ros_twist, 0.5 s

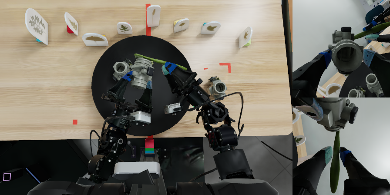R 307 -53 237, 67 71 21, -2 -27 96, 13. L 274 20 245, 88 -42 21, -21 -75 -62, 59. Camera 146 1 850, 12 1 -99, -2 -100 -1

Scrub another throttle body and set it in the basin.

right_twist: {linear: {x: -0.016, y: -0.056, z: -0.032}, angular: {x: 0.00, y: -0.01, z: 0.00}}
right_gripper: {position: 0.000}
left_twist: {linear: {x: 0.000, y: 0.000, z: 0.000}, angular: {x: 0.00, y: 0.00, z: 0.00}}
left_gripper: {position: 0.018}
